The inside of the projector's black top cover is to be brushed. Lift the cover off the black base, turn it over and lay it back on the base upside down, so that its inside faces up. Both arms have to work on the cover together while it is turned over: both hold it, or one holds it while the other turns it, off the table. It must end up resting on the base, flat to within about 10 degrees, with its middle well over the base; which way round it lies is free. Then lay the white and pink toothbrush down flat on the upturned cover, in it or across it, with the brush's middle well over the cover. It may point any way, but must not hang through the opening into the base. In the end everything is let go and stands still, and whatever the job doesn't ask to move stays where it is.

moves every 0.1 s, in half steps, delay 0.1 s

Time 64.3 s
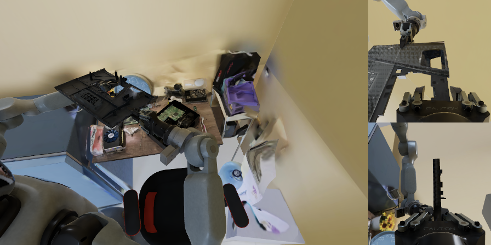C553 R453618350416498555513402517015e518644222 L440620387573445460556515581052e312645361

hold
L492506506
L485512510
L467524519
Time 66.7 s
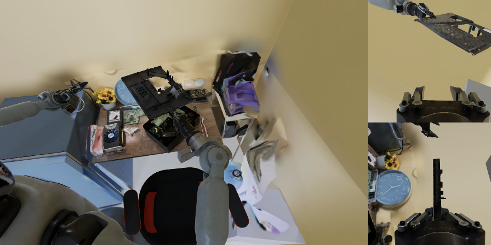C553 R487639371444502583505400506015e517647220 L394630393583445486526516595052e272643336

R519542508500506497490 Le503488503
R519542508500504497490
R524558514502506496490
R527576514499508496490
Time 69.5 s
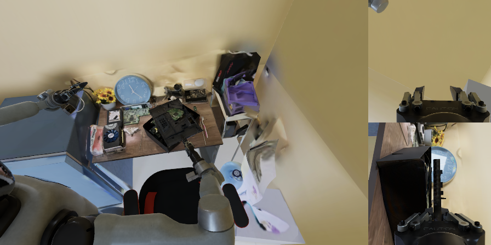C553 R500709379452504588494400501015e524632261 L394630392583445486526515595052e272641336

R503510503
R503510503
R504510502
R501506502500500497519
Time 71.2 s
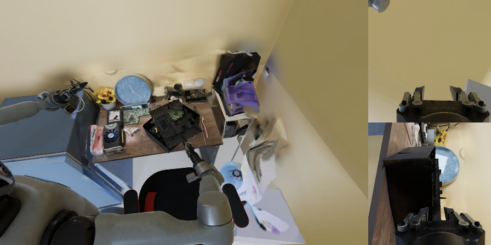C553 R501712379452504588493400501033e524633262 L394630392583445486526515595052e272641336

R521496460
R530498458497502505500
R531498462496504511500
R532502476493510516500
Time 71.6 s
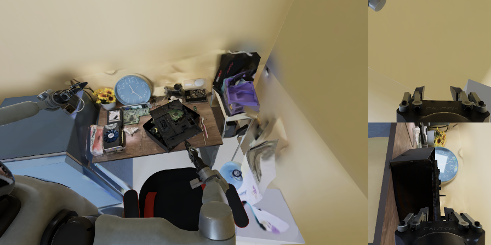C553 R505712372452504588494400502033e525633256 L394630392583445486526515595052e272641336

R532506489486512521500
R526506500485512525500
R525506505483514527500
R523508507481514528500
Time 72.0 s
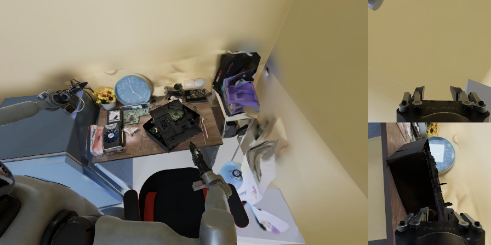C553 R513713369460506592512401512033e525633251 L394630392583445486526515595052e272641336

R525506508483516529500
R525506508483516529500
R523506507484514528500
R523504507484514528500
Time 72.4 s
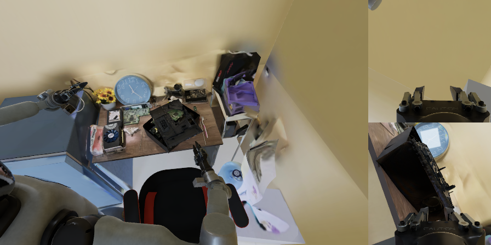C553 R520716371470512595535409522033e524633248 L394630392583445486526515595052e272641336

R523506507483514529500
R523506510484514528500
R523506512483514527500
R521508514483514527500
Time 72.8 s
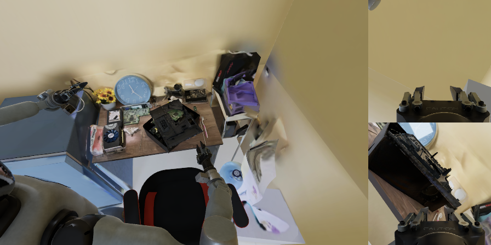C553 R526718372478519596555422528033e524633246 L394630392583445486526515595052e272641336

R522506518484514528500
R518512522484514528500
R520514528483514527500
R518516529483514527500
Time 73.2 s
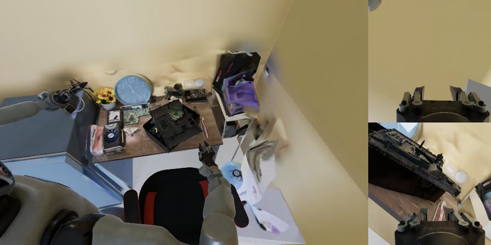C553 R530721375484527595574440530033e524632248 L394630392583445486526515595052e272641336

R520514531483514527500
R520516531483514527496e501502520
R521514532483514527500e501506520
R521514529483516527495
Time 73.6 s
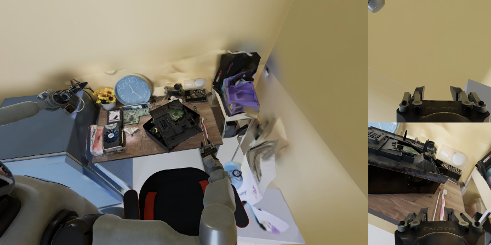C553 R534725381488537592588461527031e524631254 L394630392583445486526515595052e272641336

R520514531485514525500
R518512529485512523500
R519512523487512518500
R515506521490510516500
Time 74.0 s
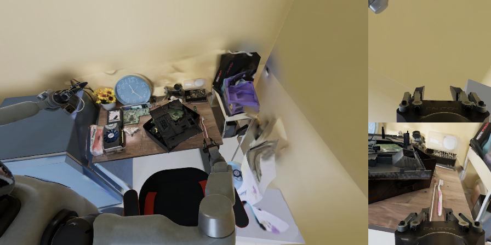C553 R538728386490546588596481521028e524630260 L394630392583445486526515595052e272641336

R507506512495504509500
R506502511495502507500
R508506509495504509500
R507502515495506509500
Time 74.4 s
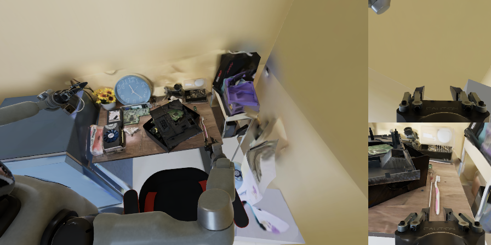C553 R539730388489549586598490518028e524630263 L394630392583445486526515595052e272641336

R507506512493506508500
R506502513496504508500
R506502511496504508500
R505502506
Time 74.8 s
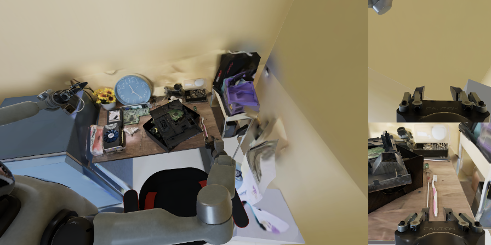C553 R541731390489552585599498514028e524631266 L394630392583445486526515595052e272641336

R501498504
hold
hold
R496502508
R496506514
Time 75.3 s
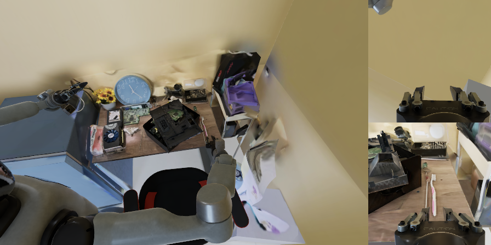C553 R541731391490553584599499513028e524631267 L394630392583445486526515595052e272641336

R495514525
R495518535
R491522543
R492524545499498498500
